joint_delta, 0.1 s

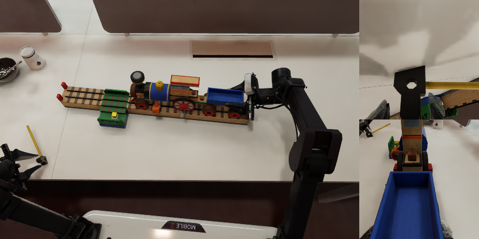R joints 1 133 110 -55 -76 -80, 474 -132 136, 4 97 -25, 100 -4 0, 52. L joints 69 108 70 -63 41 -44, 212 532 45, 52 -39 -76, 80 54 27, 37. Camera 15 5 878, 43 4 -90, 8 -100 0

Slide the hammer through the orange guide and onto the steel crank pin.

R500500500500500500459 L489500488521503485501
